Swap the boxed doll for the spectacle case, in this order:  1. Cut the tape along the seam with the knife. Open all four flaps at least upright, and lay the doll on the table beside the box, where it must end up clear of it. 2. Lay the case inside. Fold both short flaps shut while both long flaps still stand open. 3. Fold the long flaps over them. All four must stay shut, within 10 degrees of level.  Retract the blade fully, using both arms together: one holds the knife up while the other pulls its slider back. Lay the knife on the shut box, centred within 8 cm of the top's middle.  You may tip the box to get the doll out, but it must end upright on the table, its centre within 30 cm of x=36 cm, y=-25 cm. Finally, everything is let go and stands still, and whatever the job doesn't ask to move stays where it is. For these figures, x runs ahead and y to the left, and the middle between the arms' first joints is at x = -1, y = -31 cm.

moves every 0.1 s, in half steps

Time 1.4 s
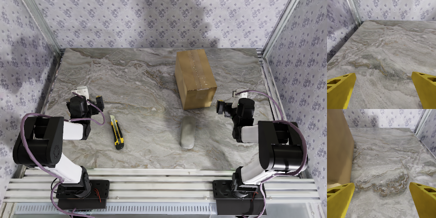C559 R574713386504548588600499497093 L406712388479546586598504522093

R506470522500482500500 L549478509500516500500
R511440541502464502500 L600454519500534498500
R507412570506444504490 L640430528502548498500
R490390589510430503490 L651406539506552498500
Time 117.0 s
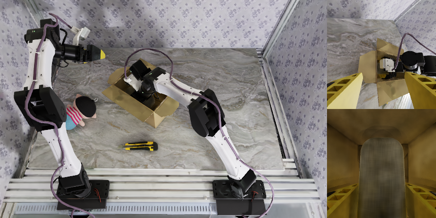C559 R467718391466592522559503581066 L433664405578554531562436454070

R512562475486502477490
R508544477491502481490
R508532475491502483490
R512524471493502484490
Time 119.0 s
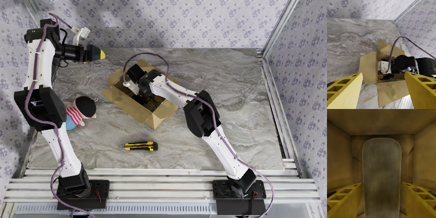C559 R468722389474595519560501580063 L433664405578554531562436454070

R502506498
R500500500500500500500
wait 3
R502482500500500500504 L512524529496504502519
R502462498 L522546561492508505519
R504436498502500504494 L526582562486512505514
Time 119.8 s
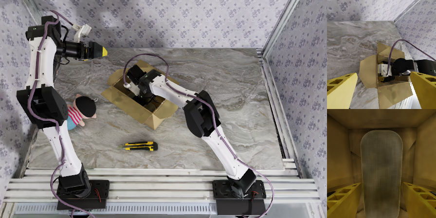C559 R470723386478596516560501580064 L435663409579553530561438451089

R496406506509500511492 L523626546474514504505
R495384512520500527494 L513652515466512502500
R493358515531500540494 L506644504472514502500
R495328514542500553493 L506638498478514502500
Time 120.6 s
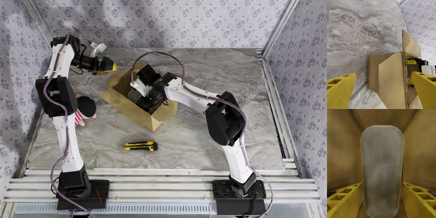C559 R476705378462589526559501581063 L438693412582557511556428459092

R488276535553502570490 L504530496496506502500
R513298519549502565490 L504528498496506502500
R533314508546502559490 L504528498494504502500
R550346494540502549490 L517526487494504502500
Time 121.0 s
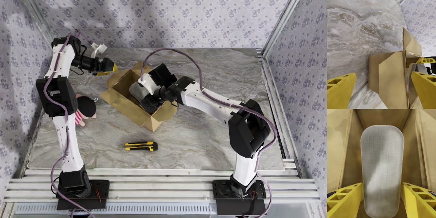C559 R482693374450580534559502581063 L439694411582557510555428458092

R553366488535502544490 L529520478494504502500
R544396493533502540490 L538512469494504502500
R536420497531500536490 L542488473
R517438513530500534490 L541460479510500503500
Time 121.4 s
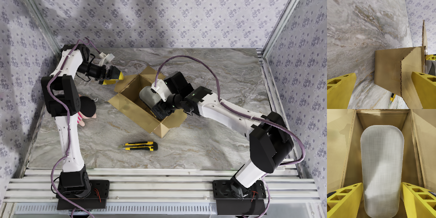C559 R492693367448577536560503580063 L445702405582557500554424464092

R502444524530500534490 L539446481516498505500
R492438531532500534490 L524452494516498503500
R492432531532500534490 L508464503512496503500
R500442524528500532490 L497456510512496505500
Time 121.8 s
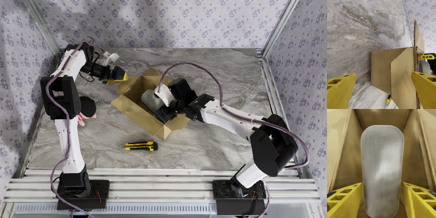C559 R493696366444573539559502581063 L450698402581558501554426460092

R507454520524502526490 L495440508511496507500
R507456520518502523490 L495420508513496507500
R506452522516502521490 L494406506513496507500
R500438524518502523490 L500406496511496509500
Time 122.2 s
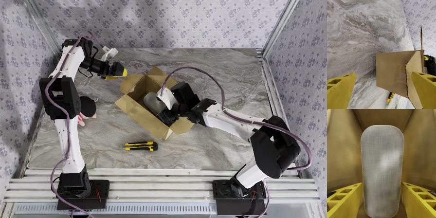C559 R495700365444573539558502581063 L449692405580560504556429457093

R494430526520502525490 L505408486507496510500
R492428529520502525490 L513408479507498512500
R492424531522502525490 L516404477509498511500
R490424529522502525490 L520406473507500512500
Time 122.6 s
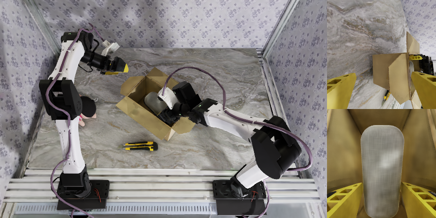C559 R496699366442572539559503581063 L452684403577564504559433455093

R486430525522502521490 L522410468507500514500
R483446519517500517490 L514428475505498512500
R483466515513500511490 L505448480503496508500
R487478513507500508490 L495460486502494504500
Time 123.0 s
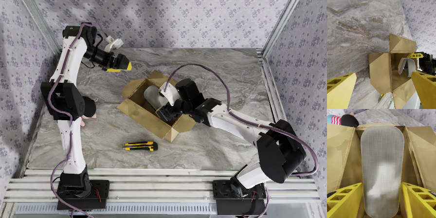C559 R495692368438565544559501581063 L455678401574567502560435453093

R493486509504500506490 L491464491504494504500
R494490506 L493462492506496502500
R496494504 L494462494506496502500
R498496504 L496464496508496501500
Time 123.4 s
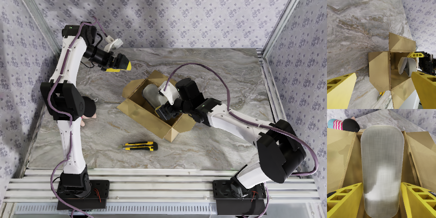C559 R494691369437563545559501581063 L455677400573568503562436454093

L498472496506496500500
L498484498
hold
L498514506
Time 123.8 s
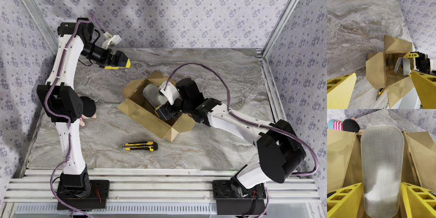C559 R494691369437563545559501581063 L455671399573568506562438453093

L500516506
L500516506
L498516506
L498516506
L500516504
L500514504
L500512504
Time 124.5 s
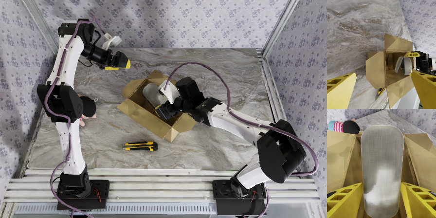C559 R494690369436562545559501581063 L455672399573568505562437454093

R502506498 L500506504
R502506498 L500506504
R502506498 L500506504
R502506498 L500504504
R502506498
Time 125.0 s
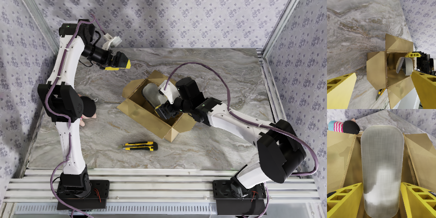C559 R494690369436562545559501581063 L455674399573568505562437454093

R502506498
R502504498 L500496500
R502506498 L500494500
R502506498 L500496500
R496516498487500483490 L500496500
R492526501476500468490 L500496500
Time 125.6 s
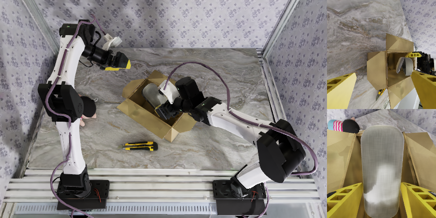C559 R493690370438565544559502581063 L455674399573568505562436454093

R488538501467500454490 L500496500
R496554496462500445490 L500496500
R507580479460498441490 L500496500
R516598471460498441490 L500496500
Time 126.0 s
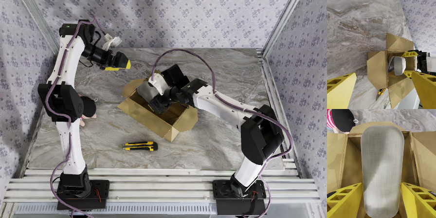C559 R488692374450580533559504580063 L454674399573568505562436454093

R528612466462498443490 L500496498
R532620466464498442490 L500496500
R530606468470496450490 L500496500
R524590474479496459490 L500496500
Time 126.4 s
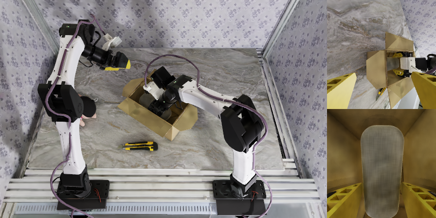C559 R489708372467593519561505579063 L454674399573568505562436455093

R522578476486496467490 L500496500
R521572480488496473490 L502496500
R517562481492496478490 L502496500
R515556481495494482490 L500496500
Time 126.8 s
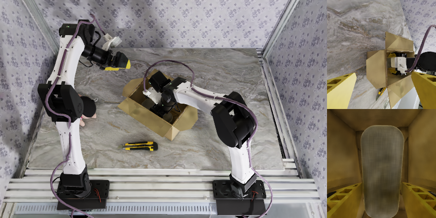C559 R491715371474595514561505579063 L454674399573568505562436455093

R513552483497494484490 L502496500
R511558483497494484490
R515558479497494484490
R516552477495494484490
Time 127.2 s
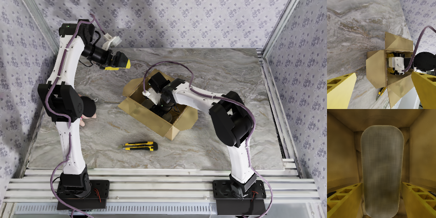C559 R490718372474595515561504579063 L454674400573568505562436454093

R516544475495494484490
R516540475495494484490
R516540475495494484514
R516540475495494484500
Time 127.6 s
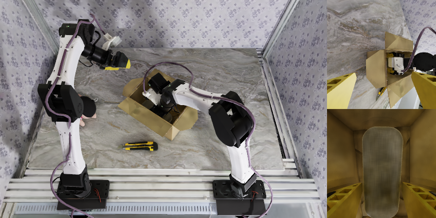C559 R490718372474595516560503580066 L454674400573568505562436454093

R516536477495496484500
R518536477491498487496
R518536477491498487500
R518534477491498487500
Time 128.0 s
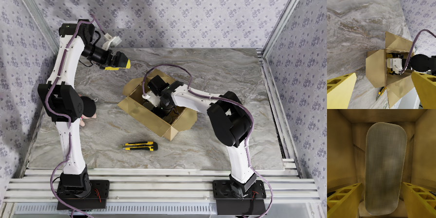C559 R491721371478596515560501580064 L454674400573568505562436454093

R513518485493500490500
R507500491
R505500492
R505500492
R505500492
R505488492
R505476492
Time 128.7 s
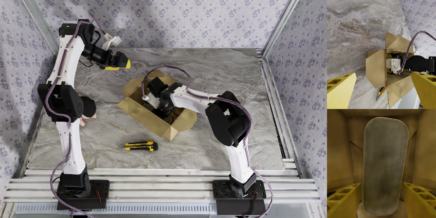C559 R492723371480597515560500580065 L454674400573568505562436454093

R506460494498500500500
R502444496
R492422507507500512500
R485400513513500517500
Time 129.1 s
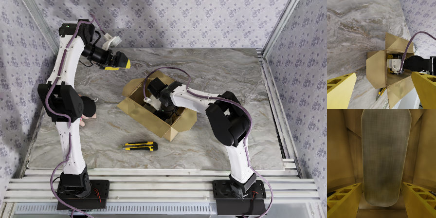C559 R495722367485598509560502580064 L454674400573568505562436454093

R481382517518500523500
R477364522522500527500
R474376526522500527500
R476400524518500525500
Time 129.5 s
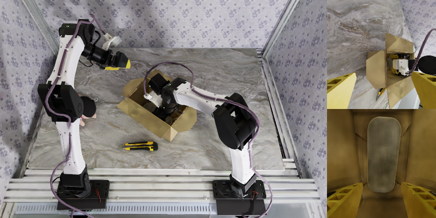C559 R495714367482598512560501580064 L454674400573568505562436454093

R477424522516500521500
R479436520513500519500
R479436522513500519500
R479436522513500519500
R481438519513500517500
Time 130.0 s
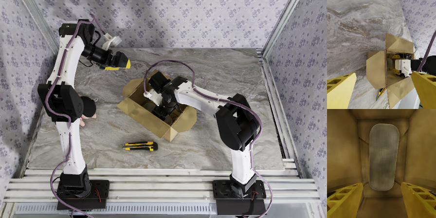C559 R494710368479597514559501580064 L454674400573568505562436454093

R483450517511500515500
R491472511507500508500
R496496506
R500510504
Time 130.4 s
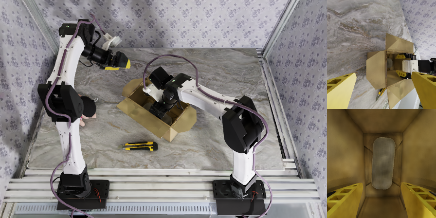C559 R492704369474595517559501581064 L454674400573568505562436454093

R500510504
R500510504
R500510504
R500510502
R500510502
R500510502
R500510502
R500510502
R500510502
R500508502
R500504502
hold
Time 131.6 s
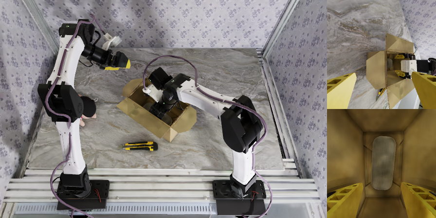C559 R492705369474595517559502581064 L454674400573568505562436454093

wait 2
R502468500509500509491 L502530494494504500500
R504436498515500519491 L503562490488508499500
R513406491524500532489 L505592486482512497500
R523378484533500546494 L505608484478514496500
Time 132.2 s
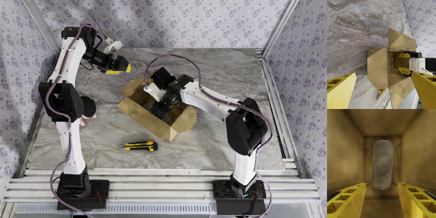C559 R493700368469592522559501581051 L455680398573568500561434455093

R529366480540500555493 L507614485477514494500
R525368478544500561500 L509622485475514494500
R534394468540498555489 L507594487480510495500
R545416457534496550491 L503560492486506497500
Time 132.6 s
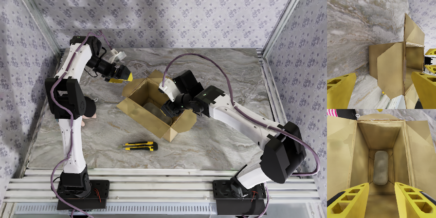C559 R500685363449576539560500580040 L455693397574566491557430457093

R551448454525496538486 L503532492492504497500
R551472452518496531490 L503522492494502496500
R532502464514494521488 L501524492492502497500
R516524475509494515493 L501524490490502499500
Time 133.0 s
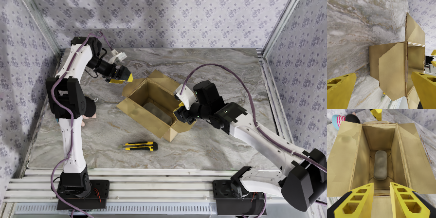C559 R509684357441567545561501579024 L455694397575565491556430456093

R507528483507494512495 L515520479490502499500
R505524486507494512500 L530518470490500501500
R509514487509496511500 L540508465
R513514483509496511500 L548484469
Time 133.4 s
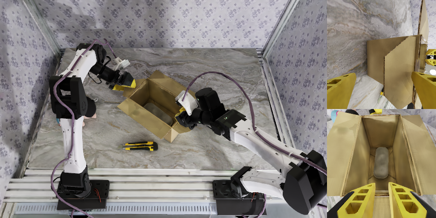C559 R510690356439565545560501580021 L459700392576563484554425462093

R511510483507496508500 L546464473510498503500
R509508485502496506500 L548466471510500503500
R507508485 L533472482508498503500
R507508485 L516476495508496503500
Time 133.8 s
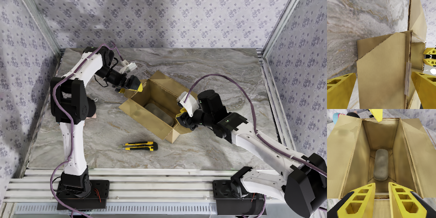C559 R511690356438563546560500580021 L467699387576563483553425460093

R505508486 L500454504510494505500
R505508486 L494432506513494507500
R505508486 L494414504515494509500
R505510488 L492398503517494509500
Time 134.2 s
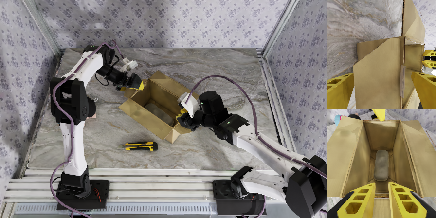C559 R511689355436561547559500580021 L467696389576564486554427459093

R503510490 L495396492515492511500
R503510492 L499398484513492513500
R504510494 L506406477511494513500
R504510494 L514406473509494513500
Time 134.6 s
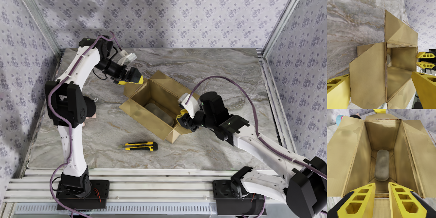C559 R511690355436561546559501581021 L467686389573567492558432455093

R504510496 L522408466509494511500
R504508498 L523410462511494511500
R504508498 L512426471509494509500
R504508498 L501442482509494509500
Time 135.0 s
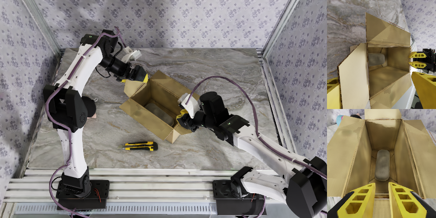C559 R511690355435561546559501581021 L472678385572569493559434453093

R504508498 L493458492507492508500
R504508498 L489466493507492508500
R504508498 L489466493506494506500
R502506498 L489464493506494506500
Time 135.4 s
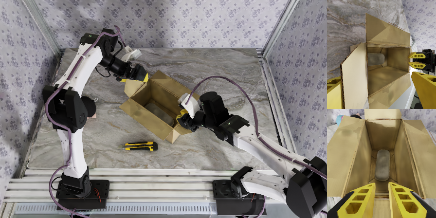C559 R511690355435561546559501581021 L472677385571571494561435455093

R502506498 L492466495506496504500
R502504500 L496474496506498504500
R502504500 L498486498
R502504500
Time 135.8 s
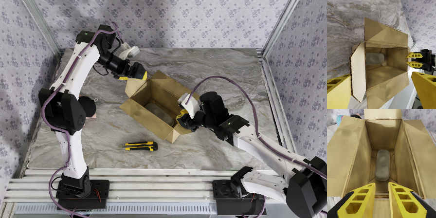C559 R511690355435561546559501581021 L471673385569572497563438453093

R502504500 L502504500
R502504500 L502504502
R502504500 L502504502
R502504500 L502504502
R502504500 L502504502
R502504500 L502504502
R502504500 L502504502
R502504500 L502504502
R502504500 L500504502
R502504500 L500504502
R502504500 L500504502
R502504500 L500504502
R502504500 L500504502
R502504500 L500504502
R502504498 L500504502
R502504500 L504510502496502496477
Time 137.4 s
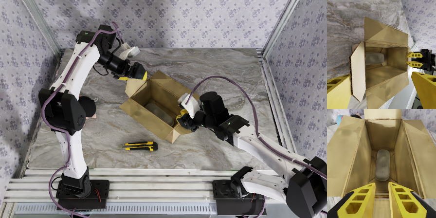C559 R511690355435561546559501581021 L471673384569572497563438453088

R502504500 L506516504494504494477
R502504500 L518518495496504496477
R502504498 L529518486498504498489
R502504500 L542516473502502502495
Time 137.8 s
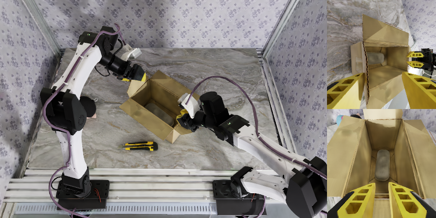C559 R511690354435561546559501581021 L473675383569572494562437453061

R502504500 L548514465506500506500
R502504500 L546504465515496507500
R502504500 L540496471521492507500
R502504500 L533506480516490505500
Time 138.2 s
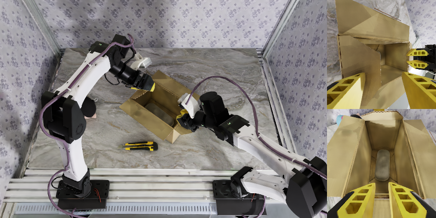C559 R511690354435561546559501581021 L481679375566575494563441450060

R502504500 L527522490512490503500
R502504500 L516536503508490501500
R502504500 L507542508508492499500
R502504500 L501538512508492499500
